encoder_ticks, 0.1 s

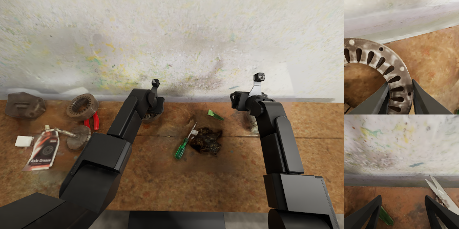R joints -6 9 -4 -87 -15 6 43, 597 -253 125, 78 11 -62, 4 -99 -12, 66. L joints 21 -2 -16 64 20 -4 -65, 590 89 34, 26 -28 -92, -27 -94 22, 32. Torso joints 0. Base. Camera 217 27 639, 50 0 -87, 0 -100 0
1980,2148,2006,1054,1872,2117,2538,66,2284,2021,1865,2778,2275,2007,1304,32,0,0,0,2048

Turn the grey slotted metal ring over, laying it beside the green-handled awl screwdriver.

1981,2138,1991,1048,1790,2145,2583,64,2287,2006,1913,2787,2366,1959,1268,0,0,0,0,2048
